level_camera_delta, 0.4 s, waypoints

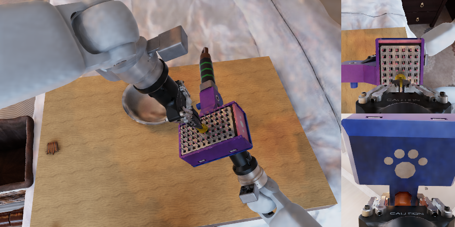R 107 585 375, -52 -64 56, 80 -60 6, 42. L 64 521 294, 54 84 -7, 0 -9 -100, 5. Camera 977, 0 85 53, 100 0 0

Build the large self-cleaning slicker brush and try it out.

R500500500500500500487 L505505499500500500495
